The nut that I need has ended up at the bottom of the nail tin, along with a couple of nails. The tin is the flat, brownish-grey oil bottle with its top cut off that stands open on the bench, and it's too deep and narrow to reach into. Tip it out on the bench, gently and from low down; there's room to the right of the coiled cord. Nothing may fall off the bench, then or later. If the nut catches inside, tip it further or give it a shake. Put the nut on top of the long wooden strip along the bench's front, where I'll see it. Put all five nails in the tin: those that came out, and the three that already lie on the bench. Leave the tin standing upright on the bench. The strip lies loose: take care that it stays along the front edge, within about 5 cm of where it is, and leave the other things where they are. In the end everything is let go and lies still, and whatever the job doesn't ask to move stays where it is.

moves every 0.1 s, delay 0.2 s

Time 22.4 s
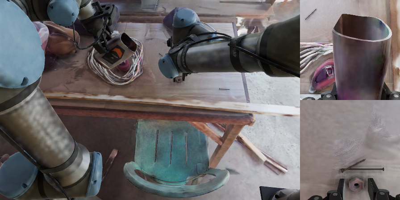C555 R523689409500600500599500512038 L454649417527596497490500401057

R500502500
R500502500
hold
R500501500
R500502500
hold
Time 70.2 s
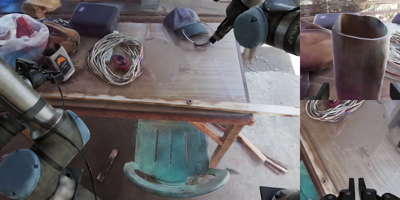C555 R547623399466591524558500582009 L388670421538538584591500459088

L489473475493500504500
L486467469492500504500
L485466469492500504500
L487472474493500504500
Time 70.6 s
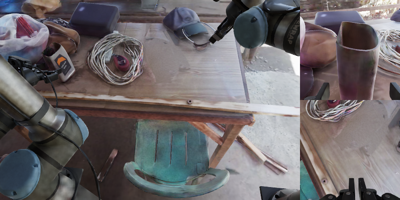C555 R547623399466591524558500582009 L385662413537546581591500459088

L490477480494500504500
L495489489497500502500
L497494495
hold
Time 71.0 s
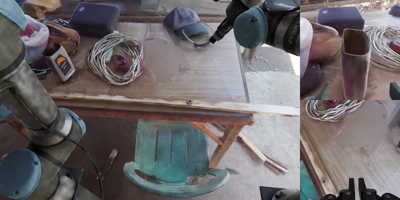C555 R547623399466591524558500582009 L382653405535553577591500459088

hold
hold
hold
hold
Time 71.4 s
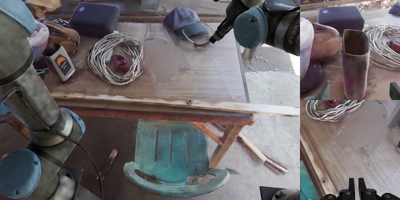C555 R547623399466591524558500582009 L381653405535553577591500459088

hold
hold
hold
hold
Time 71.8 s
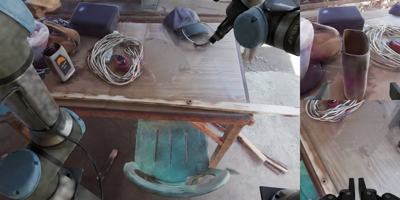C555 R547623399466591524558500582009 L381653405535553577591500459088

hold
hold
hold
hold
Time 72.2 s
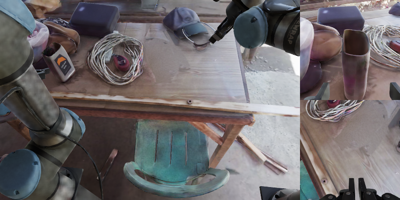C555 R547623399466591524558500582009 L381653405535553577591500459088

hold
hold
hold
hold
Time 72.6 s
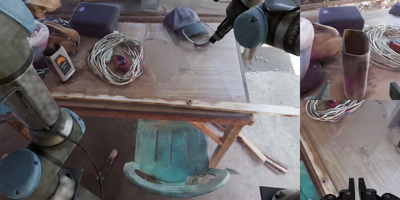C555 R547623399466591524558500582009 L381653405535553577591500459088

done
